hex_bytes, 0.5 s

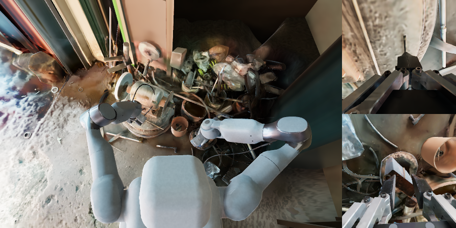R 197 1220 358, -3 99 13, -67 -12 73, 27. L -260 1364 532, -21 97 13, -53 0 -85, 0. Camera 1503, 2 92 40, 100 -2 0

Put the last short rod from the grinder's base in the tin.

800800800800800800BC67FC80D7DE7F57FF805DCA
